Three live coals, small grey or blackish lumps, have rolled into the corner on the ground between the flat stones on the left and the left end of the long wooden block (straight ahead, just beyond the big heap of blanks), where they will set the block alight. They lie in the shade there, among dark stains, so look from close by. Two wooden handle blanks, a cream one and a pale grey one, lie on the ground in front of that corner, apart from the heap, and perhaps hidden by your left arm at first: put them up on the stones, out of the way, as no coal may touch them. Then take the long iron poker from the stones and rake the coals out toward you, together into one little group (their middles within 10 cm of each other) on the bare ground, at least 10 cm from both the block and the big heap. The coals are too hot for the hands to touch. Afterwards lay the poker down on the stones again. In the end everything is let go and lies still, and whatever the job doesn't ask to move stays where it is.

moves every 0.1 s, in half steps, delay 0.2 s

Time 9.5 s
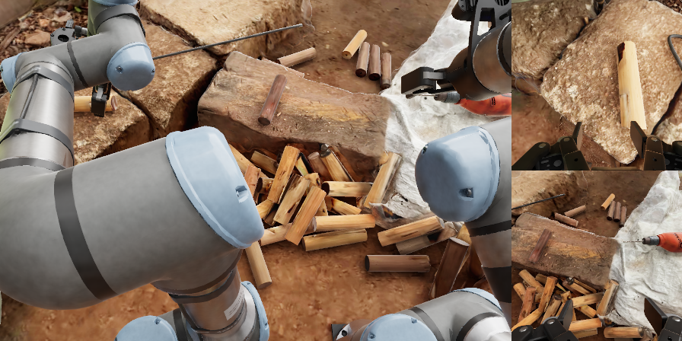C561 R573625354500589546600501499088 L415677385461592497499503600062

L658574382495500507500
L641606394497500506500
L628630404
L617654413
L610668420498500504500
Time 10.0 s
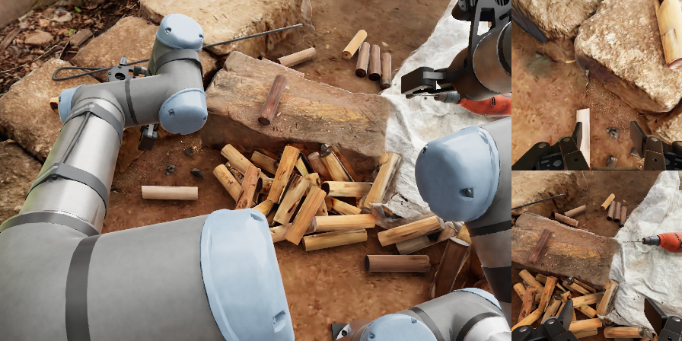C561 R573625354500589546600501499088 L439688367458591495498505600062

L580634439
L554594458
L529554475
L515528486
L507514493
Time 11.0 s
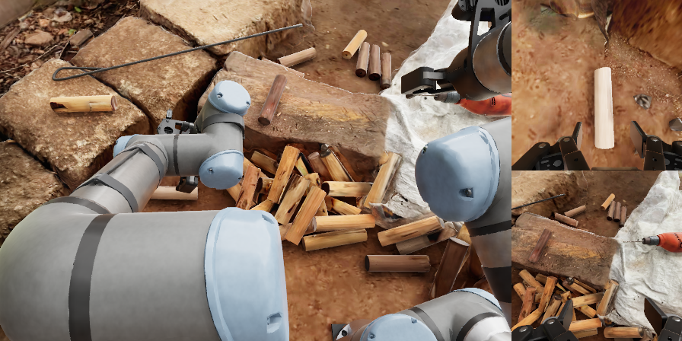C561 R573625354500589546600501499088 L453709357456590494498506600062

L498496502
L498496502
L498496502
hold
hold
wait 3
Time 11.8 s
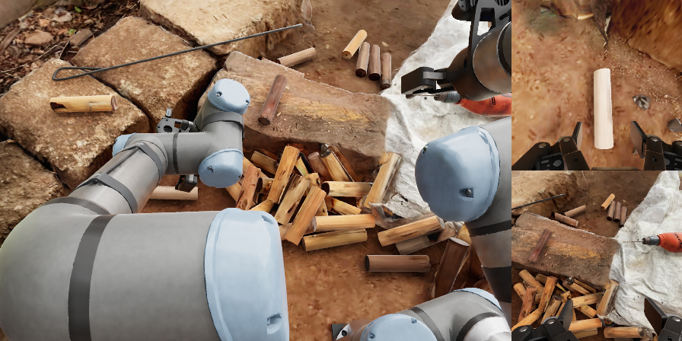C561 R573625354500589546600501499088 L453709357456590494498506600062

hold
L484534498
L467566495
L453596493
L445612490
L449606489
L455594489
L467566492
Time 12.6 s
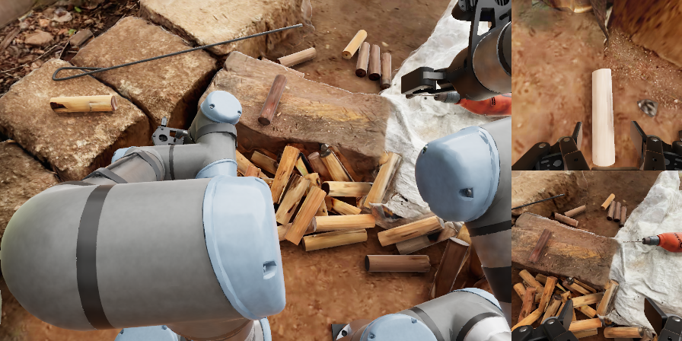C561 R573625354500589546600501499088 L447720357456590494498505600062

L479542494
L487524495
L494514497
L498508498
L498504498
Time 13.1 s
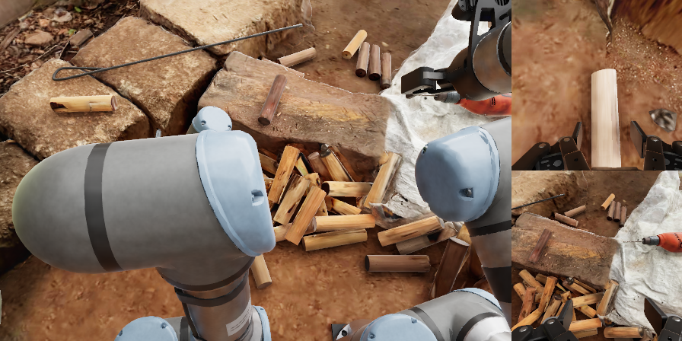C561 R573625354500589546600501499088 L443728356456590494498505600062

hold
hold
hold
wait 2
L502500500500500500460
L502498500500500500460
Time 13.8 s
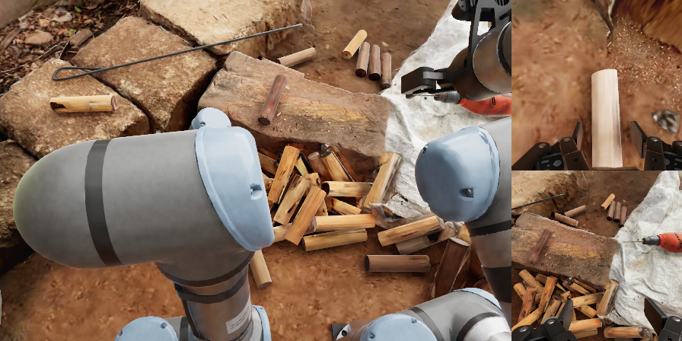C561 R573625354500589546600501499088 L443728356456590494498506600062

L502498500500500500460
hold
L500496500500500500460
L500496502500500500466
L500456500502500500467
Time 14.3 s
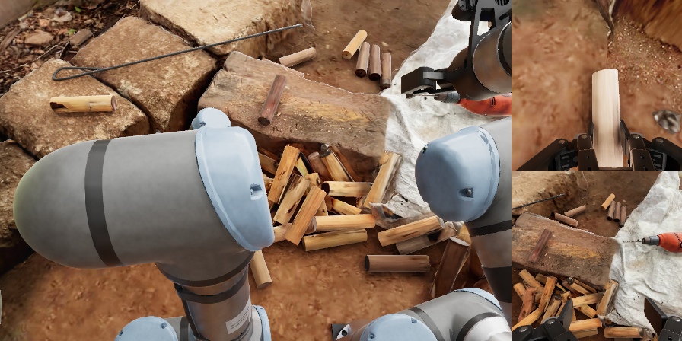C561 R573625354500589546600501499088 L443728356456590494498506600033

L498416498502500500467
L496372498
L494338499
L486316503
L481302506
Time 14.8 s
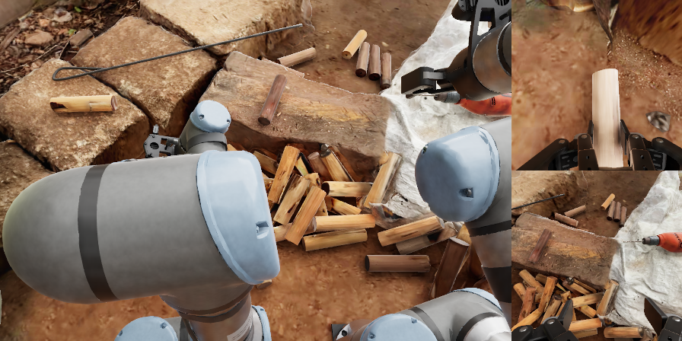C561 R573625354500589546600501499088 L443717356456590494498505600033

L460306516
L440314523502500496490
L403342537503500494490
L374368548505500491490
L345404559505500491490
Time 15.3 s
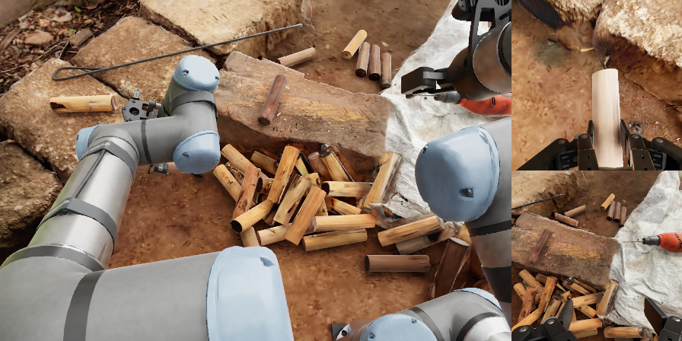C561 R573625354500589546600501499088 L437689359457590495498505600033

L324432567507502489490
L311464573507502489490
L303490576507502489490
L311518573507502491490
L320538570505500491490
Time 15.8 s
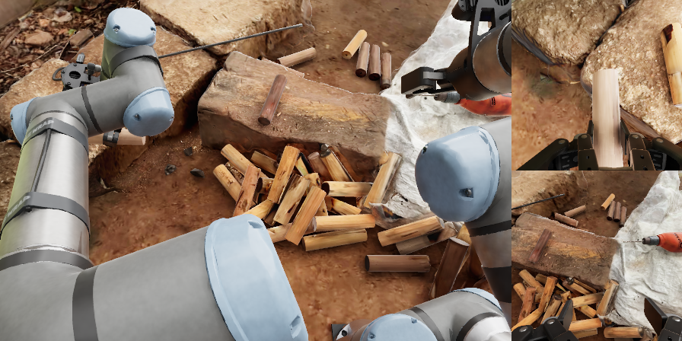C561 R573625354500589546600501499088 L413677368462592498499502600033

L347556559503500494490
L372568548
L407572534
L434570523
L459554514
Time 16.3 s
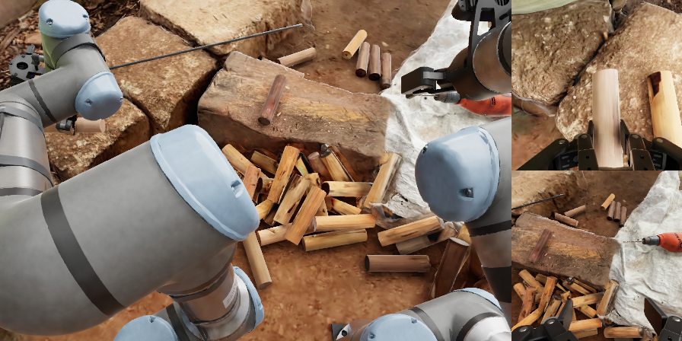C561 R573625354500589546600501499088 L390683377465594500499500600033

L477536509
L486524503
L492514501
L496510498
L498508498
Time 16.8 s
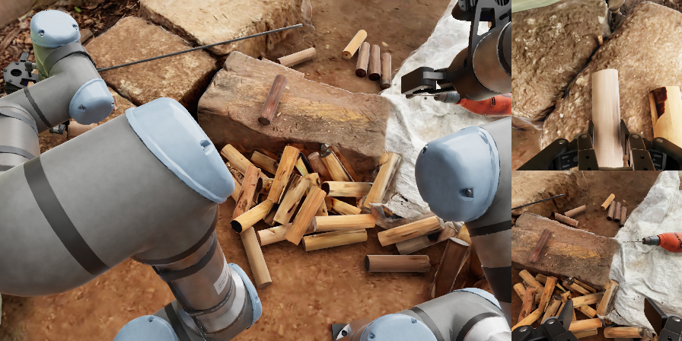C561 R573625354500589546600501499088 L385689379465594500499500600033

L498506498
L498504498
hold
hold
hold
